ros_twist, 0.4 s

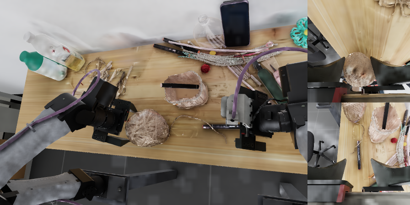R 218 -151 81, 0 86 -51, 100 -1 -2, 86. L 205 180 56, 0 7 -100, 98 -20 -2, 87. Camera 136 -211 703, 20 43 -88, 8 -90 -42

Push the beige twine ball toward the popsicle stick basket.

right_twist: {linear: {x: 0.000, y: 0.000, z: 0.000}, angular: {x: 0.00, y: 0.00, z: 0.00}}
right_gripper: {position: 0.087}
left_twist: {linear: {x: 0.001, y: 0.000, z: 0.001}, angular: {x: 0.00, y: 0.00, z: 0.00}}
left_gripper: {position: 0.087}
